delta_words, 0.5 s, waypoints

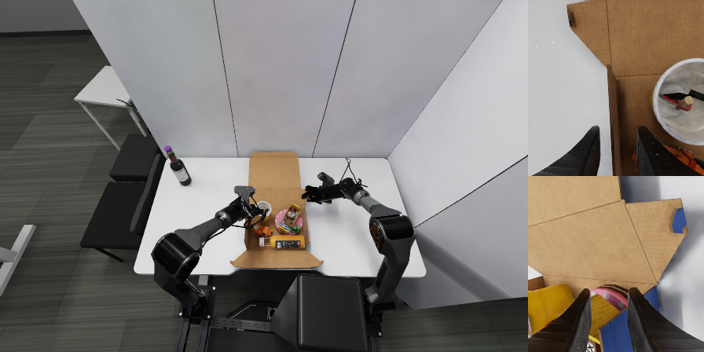R 177 922 486, -59 77 24, 77 63 -14, 25. L -83 897 409, 1 93 37, 100 2 -6, 25. Camera 1022, -1 84 55, 100 1 0

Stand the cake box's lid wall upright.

R right 22 up 6 away 82 tipaway 9 cw 5 tipleft 12 open 10 L right 7 up 7 away 6 tipaway 2 tipright 1 open 1
